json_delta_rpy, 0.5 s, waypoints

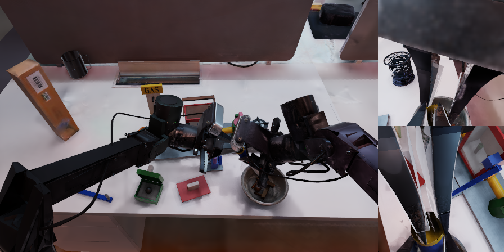R 329 -99 194, 34 57 -75, 93 -31 18, 20. L 332 -76 225, -7 -98 -17, -100 7 0, 0. Camera 0 1 707, 63 7 -77, 6 -100 -4

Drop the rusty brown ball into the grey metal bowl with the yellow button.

{"right": {"position": {"x": -0.8, "y": -0.6, "z": -1.1}, "rotation": {"roll": -0.2, "pitch": 0.1, "yaw": -0.2}, "grip": 0.09}, "left": {"position": {"x": 0.8, "y": 13.2, "z": 10.6}, "rotation": {"roll": 0.6, "pitch": 0.4, "yaw": 0.8}}}
